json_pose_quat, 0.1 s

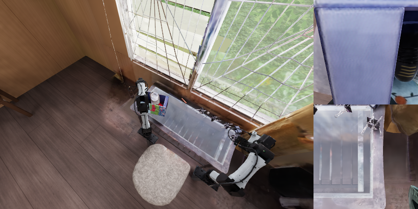R 278 -352 302, 47 1 -88, 2 -100 0, 98. L 264 567 118, 2 2 -100, 34 -94 -1, 32. Camera -238 33 1156, 43 30 -85, 58 -81 0
{"right": {"position": [0.278, -0.352, 0.302], "rotation": [0.001, -0.971, -0.012, -0.240], "gripper": 0.098}, "left": {"position": [0.264, 0.567, 0.118], "rotation": [0.007, -0.985, -0.172, -0.012], "gripper": 0.032}}

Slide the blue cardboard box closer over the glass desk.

{"left": {"position": [0.265, 0.540, 0.117], "rotation": [0.002, -0.990, -0.143, -0.009], "gripper": 0.000}}
